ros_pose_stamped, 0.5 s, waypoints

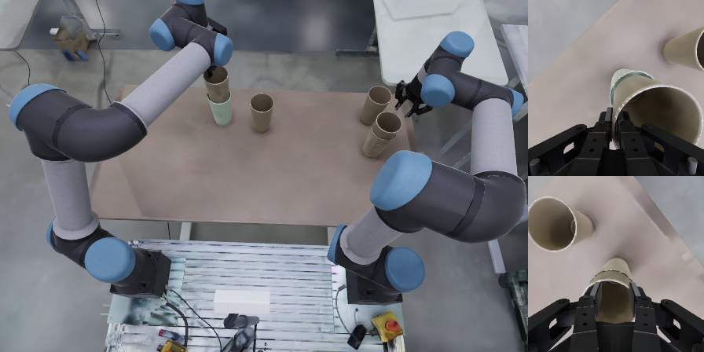R 519 -475 252, 4 6 -100, -68 -73 -7, 32. L 654 199 247, -5 -5 -100, -64 -77 7, 5. Camera -161 -7 1132, 43 0 -90, 3 -100 2
right_pose: {position: {x: 0.5188, y: -0.4749, z: 0.2517}, orientation: {x: -0.931, y: 0.363, z: -0.007, w: 0.036}}
right_gripper: {position: 0.0319}
left_pose: {position: {x: 0.6542, y: 0.1994, z: 0.2472}, orientation: {x: 0.939, y: -0.341, z: -0.013, w: 0.032}}
left_gripper: {position: 0.0045}

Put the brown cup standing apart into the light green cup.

right_pose: {position: {x: 0.6230, y: -0.4770, z: 0.1979}, orientation: {x: -0.931, y: 0.362, z: -0.009, w: 0.035}}
right_gripper: {position: 0.0315}
left_pose: {position: {x: 0.6536, y: 0.1998, z: 0.1875}, orientation: {x: 0.939, y: -0.341, z: -0.015, w: 0.032}}
left_gripper: {position: 0.0002}
